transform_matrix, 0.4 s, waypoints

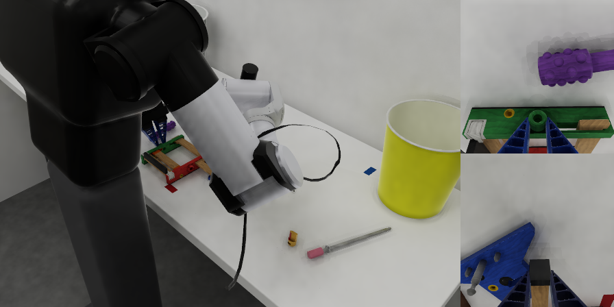R 245 -107 44, 0 17 -98, -100 2 1, 20. L 223 153 26, -1 -34 -94, 100 -4 0, 18. Camera -364 -746 822, 54 56 -62, 72 -70 -1
right matrix: -0.024 -1.000 -0.001 0.245 -0.985 0.023 0.173 -0.107 -0.173 0.005 -0.985 0.044; gripper: 0.020
left matrix: 0.034 0.999 -0.013 0.223 0.938 -0.036 -0.344 0.153 -0.344 -0.001 -0.939 0.026; gripper: 0.018

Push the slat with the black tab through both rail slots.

right matrix: -0.019 -1.000 -0.001 0.247 -0.985 0.019 0.173 -0.045 -0.173 0.005 -0.985 0.044; gripper: 0.006
left matrix: 0.035 0.999 -0.012 0.223 0.938 -0.037 -0.345 0.153 -0.345 0.000 -0.938 0.026; gripper: 0.003
